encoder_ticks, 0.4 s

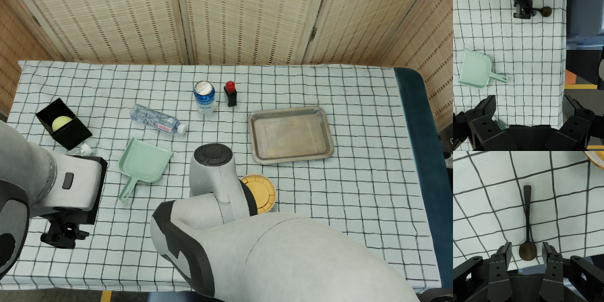R joints 31 15 5 -137 20 137 -12, 325 44 60, -33 7 -94, -22 -98 1, 41. L joints 0 -41 -1 -153 -1 113 45, 337 246 315, 2 -1 -100, -100 0 -2, 85. Camera 233 -17 858, 39 3 -92, 6 -100 -1
2406,2220,2104,486,2271,3606,1915,41,2047,1586,2042,312,2040,3334,2560,85

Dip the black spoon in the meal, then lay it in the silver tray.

2405,2234,2109,492,2275,3616,1906,41,2047,1586,2042,312,2040,3334,2560,85
